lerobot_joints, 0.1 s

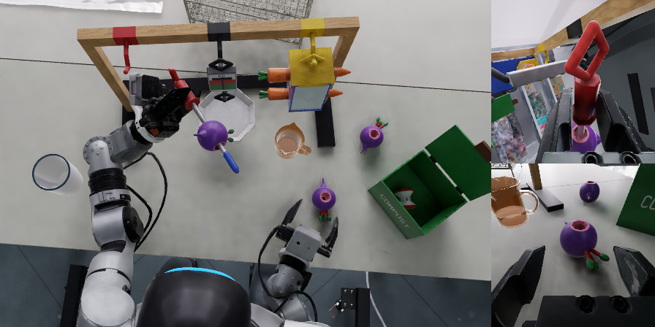R joints 18 -17 30 -30 12 5 -52, 225 -170 33, 89 -37 -26, -38 -93 1, 70. L joints -56 18 31 46 -86 82 -36, 363 73 247, 38 -69 62, -28 55 78, 18. Camera 86 -43 927, 24 2 -97, 10 -100 0
{"right_j1.pos": 17.9, "right_j2.pos": -17.4, "right_j3.pos": 30.0, "right_j4.pos": -30.3, "right_j5.pos": 11.7, "right_j6.pos": 5.4, "right_j7.pos": -51.9, "right_grip.pos": 87, "left_j1.pos": -56.1, "left_j2.pos": 17.6, "left_j3.pos": 31.2, "left_j4.pos": 46.5, "left_j5.pos": -86.3, "left_j6.pos": 82.0, "left_j7.pos": -36.1, "left_grip.pos": 22}

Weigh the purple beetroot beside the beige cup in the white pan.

{"right_j1.pos": 14.2, "right_j2.pos": -17.3, "right_j3.pos": 26.8, "right_j4.pos": -26.7, "right_j5.pos": 15.2, "right_j6.pos": 5.9, "right_j7.pos": -49.7, "right_grip.pos": 88, "left_j1.pos": -56.1, "left_j2.pos": 17.6, "left_j3.pos": 31.2, "left_j4.pos": 46.5, "left_j5.pos": -86.3, "left_j6.pos": 82.0, "left_j7.pos": -36.1, "left_grip.pos": 1}
